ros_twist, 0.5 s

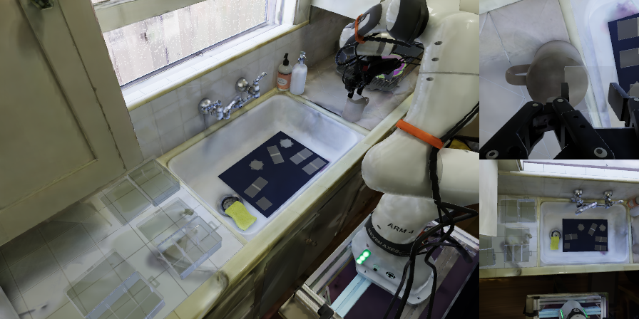R 429 -505 137, 0 -1 -100, 25 97 0, 46. Camera -49 565 868, 51 -46 -73, -67 -74 0

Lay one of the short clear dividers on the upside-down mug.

twist: {linear: {x: -0.003, y: -0.013, z: -0.016}, angular: {x: 0.01, y: 0.00, z: 0.01}}
gripper: {position: 0.006}
